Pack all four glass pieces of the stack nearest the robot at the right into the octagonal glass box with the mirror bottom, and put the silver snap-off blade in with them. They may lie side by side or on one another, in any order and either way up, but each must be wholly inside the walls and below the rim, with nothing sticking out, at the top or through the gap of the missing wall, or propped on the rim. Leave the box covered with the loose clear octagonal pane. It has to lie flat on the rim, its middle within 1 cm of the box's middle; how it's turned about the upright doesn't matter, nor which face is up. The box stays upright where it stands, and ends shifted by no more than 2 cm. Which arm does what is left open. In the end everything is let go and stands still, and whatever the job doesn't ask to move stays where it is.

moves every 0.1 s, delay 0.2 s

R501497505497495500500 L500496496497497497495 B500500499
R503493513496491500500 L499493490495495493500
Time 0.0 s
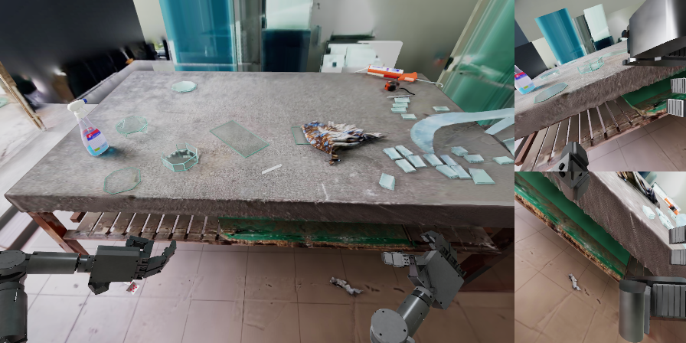C544 R611674338480571568402491481124e608635235 L405676345465548580593508535129e391630255 E500543

R503491515496490500500 L499491489495494492500
R502494510497494500500 L499495493497496495500
R502493511497493501500 L499494493497497495500
R503492514496491501500 L499492490494495493500
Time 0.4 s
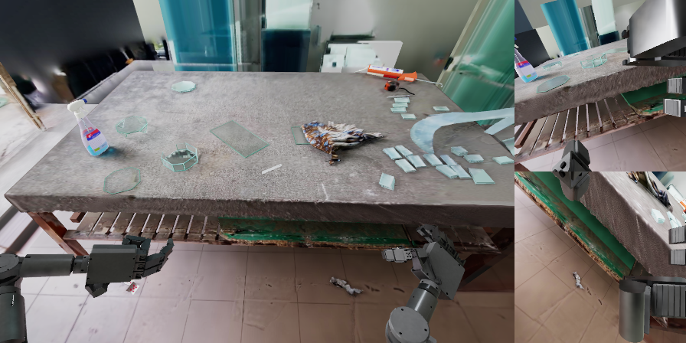C544 R612672341473575560405490470124e616633234 L406673342464557574591502542123e393631253 E500543

R504491515496490500500 L499491489494494492500
R502493510497493500500 L499495493497496495500
R502493510497493500500 L499495493497496495500
R502492513496491501500 L499493490495495493500
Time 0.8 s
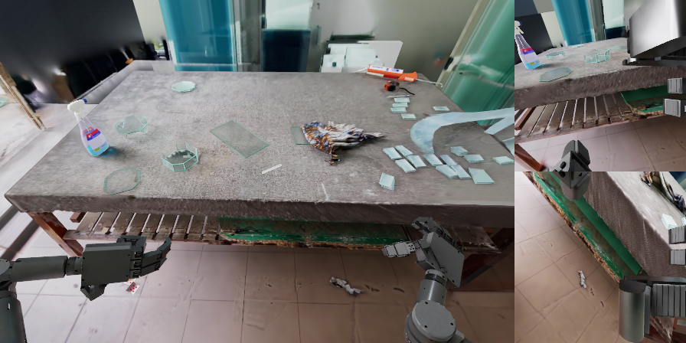C544 R612671345467579551409487460124e624631234 L406670339465565568588497548123e395632252 E500543

R503491515495490501500 L499491489495494492500e500502490
R502493511497494500500 L499494494497496495500e496502491
R501492511498493500500 L499495493497496496500
R502491514496490500500 L499493490495495494500
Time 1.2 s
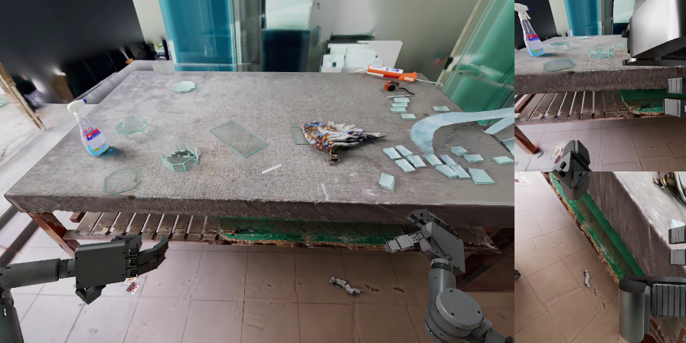C544 R613669349461583541414484451124e633628237 L406667335467572561584492554123e397633250 E500543

R503490515495490501500 L498492490494494492500
R501492510497494501500 L498495494496496495500
R501492510497493500500 L499494493497496495500e497502490
R502491514496491500500 L499492490495495493500e497502488
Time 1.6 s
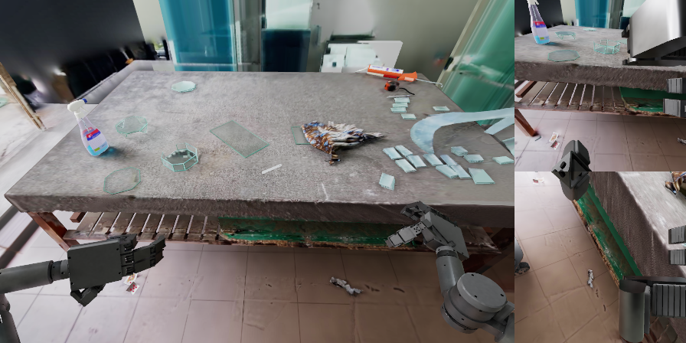C544 R614667354457585530421480442124e642623241 L406664332470579553579490561123e398633248 E500543

R503489516496490500500 L498492489495494493500
R501492510497493501500 L498495493497496496500
R502493510497493501500 L499495493497496495500
R501491514496491500500 L499493491495495493500
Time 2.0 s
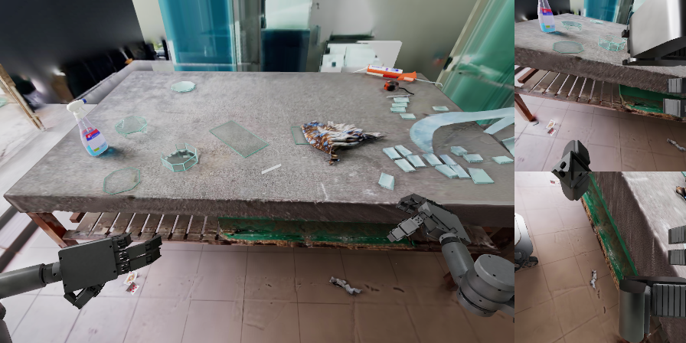C544 R614665358453586519429476433124e651615248 L407661328474585545573487567123e399634244 E500543

R502489516495490500500 L499491489495494492500e500502489
R502491510497494500500 L498495493497496496500e496501488
R502492510498493500500 L498495493497496496500
R500491513497491500500 L498493490495495493500
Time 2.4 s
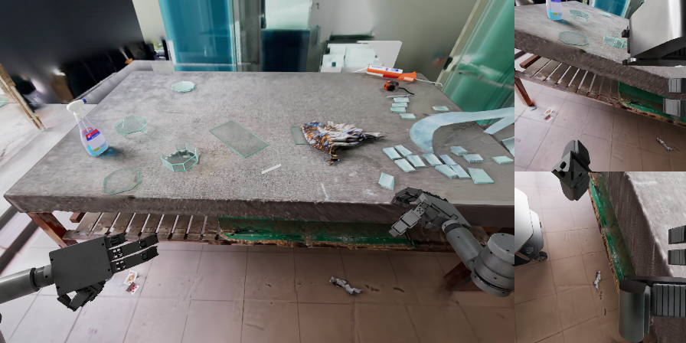C544 R614663362452587508437472428124e656607254 L407658324479590538567485573123e401635242 E500543

R502489515496490500500 L498492489494494492500
R501491510498494501500 L499495494497496496500
R501491509499494500500 L499495494497496496500e499501489
R499490510499491500500 L498493490495494493500e499501486
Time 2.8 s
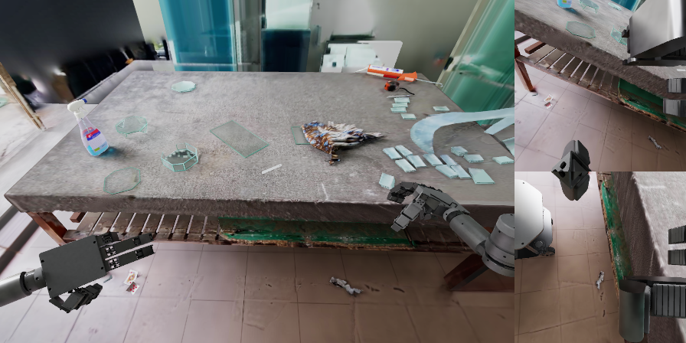C544 R615661367452588497446468422124e660599260 L407655321485594530560484579123e402635239 E500543

R500487512499490500500 L498492489495494493500
R500491508500494499500 L498495493497496496500
R498489508502493499500 L498493491495495494500
R496486510503488499500 L499489486492492490500
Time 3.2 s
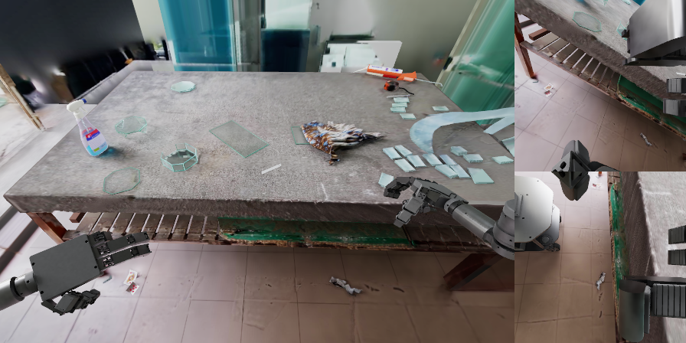C544 R615659370453588489456466417124e662594264 L407652317492597523553485584123e404635235 E500543

R495483510506486498500 L499487484492490489500e505500479
R494483508508487498500 L498487483491490488500e502500474
R492483504510487498500 L498488483491490488500
R490484501512487498500 L498487484492490489500
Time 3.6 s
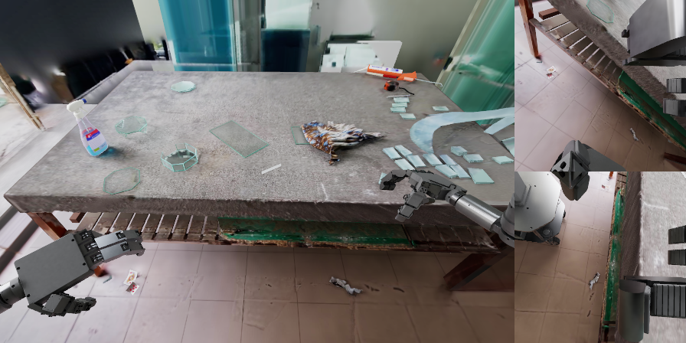C544 R612655373458590487471473408124e660597263 L408646311508599509539489591123e407635229 E500543

R490484500514488499500 L499487483491490489500e503497475
R488484500515488499500 L498488483491490489500e499496469
R488485499514488499500 L498489483491491489500
R488483500514488500500 L498488483491491489500
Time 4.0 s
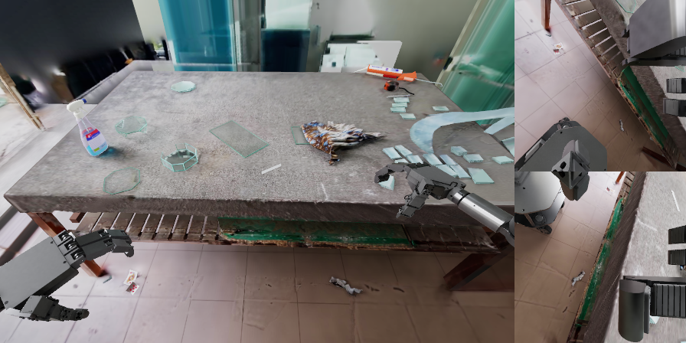C544 R609649373462593497488492401124e651610258 L409640304525597498524496597123e410634220 E500543

R492487501509493500500 L498493490495494494500e500495481
R496492501503498501500 L497499497e495497486
R500495501 L498502499
R501495502 L498502500
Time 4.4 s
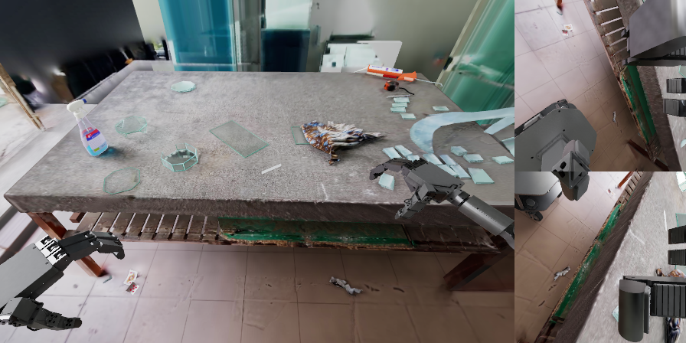C544 R605647372463593504499504400124e641618257 L408637300536593493515501599123e411633213 E500543

R501495502 L498501500
R500495501 L498501499
R500496501 L498501499
R501495502 L497501499
R501495502 L497501499
R501495502 L498501500
R500495502 L498501500
R500495501 L498501499
R501495501 L498501499
R501496502 L498502500
R500495502 L498502500
R500495501 L498501499
R501495501 L498501499
R501496502 L498501499
R501495502 L498501499
R501495502 L497501500
R500495501 L497501500
R500495501 L498501499
R501496502 L498501499
R501495502 L498502499
R501495502 L498502500
R501495501 L498501500 B505498500
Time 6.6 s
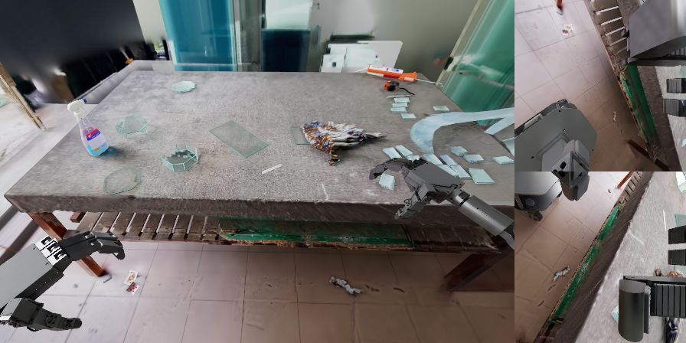C544 R605646372463593504499504400124e641618257 L409637300535593493515501599123e410632213 E500543

R500496501 L498501499 B509496500
R500496502 L498501499 B514495500
R501495502 L498501499 B517493500
R501495501 L498501500 B518493500
R501495501 L497501500 B519493500
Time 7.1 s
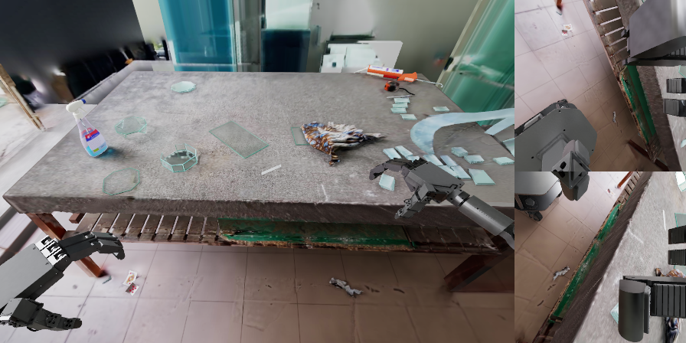C544 R601647378463593504499504400124e636619263 L404638306535593493515501599123e406633218 E500543

R500495502 L498501499 B519493500
R500495502 L498502499 B519493499
R501496502 L498502499 B518492500
R501496501 L498501499 B518492500
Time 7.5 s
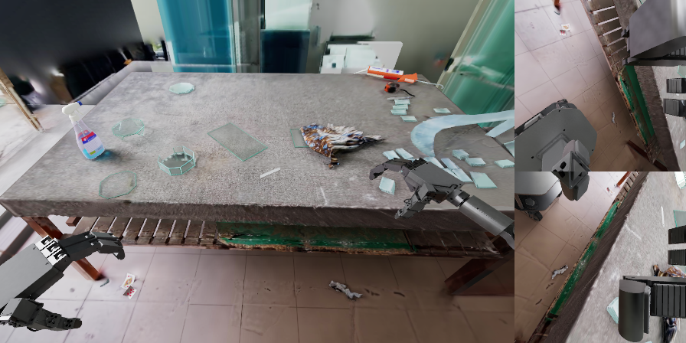C543 R602643375463593505498504400124e636615260 L405633305535593493516501599123e406629218 E500543

R501495501 L497501500 B518492500
R500495502 L497501500 B518493500
R500495502 L498501499 B519493500
R501495501 L498501499 B519493500
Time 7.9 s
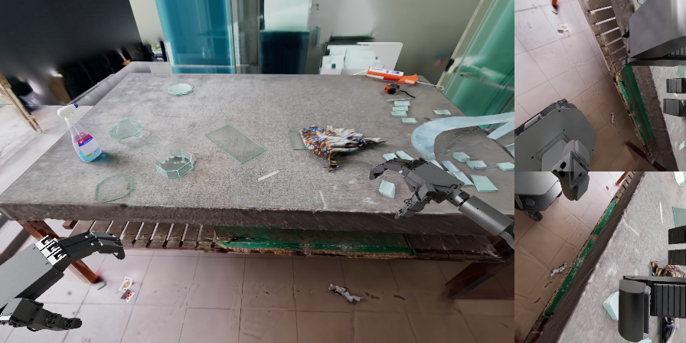C544 R605644374463593504499504400124e640615259 L408634301535593494515501599123e410630213 E500543

R501495501 L498501500 B519493500
R501496502 L498501500 B518493500
R500495502 L498501499 B518492500
R500495502 L498502499 B518492500
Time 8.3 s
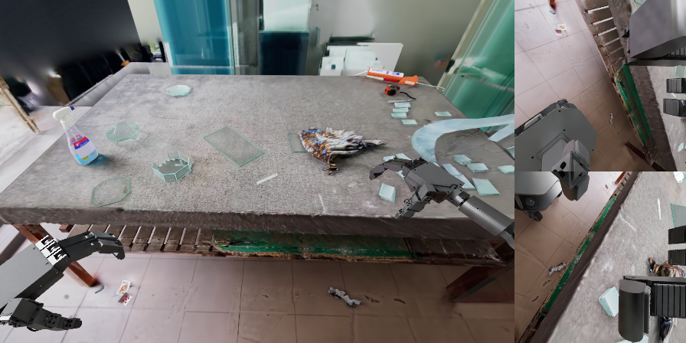C544 R607643375463593505498504400124e641615260 L410634305535593493516501599123e411629217 E500543

R501496501 L498502499 B518492500
R501495501 L498501499 B519493500
R500495502 L498501500 B519493500
R501496502 L498501500 B519493500
